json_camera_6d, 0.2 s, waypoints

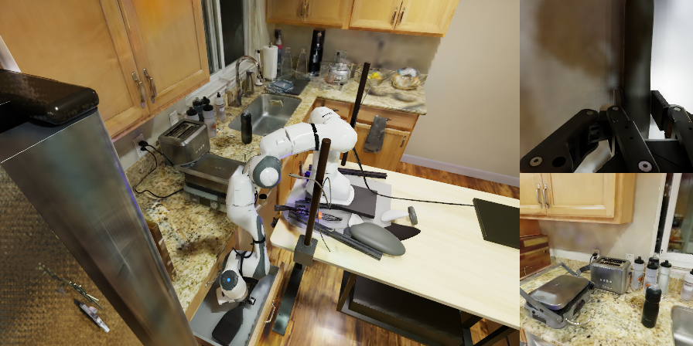R -71 596 1243, 13 59 80, 88 30 -36, 27. Camera 964, 0 -77 -64
{"arm": {"position": [-0.071, 0.596, 1.243], "rotation": [0.452, -0.751, 0.482, 0.883, 0.299, -0.362], "gripper": 0.027}}

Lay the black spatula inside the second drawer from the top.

{"arm": {"position": [-0.070, 0.601, 1.244], "rotation": [0.453, -0.747, 0.486, 0.883, 0.297, -0.365], "gripper": 0.000}}
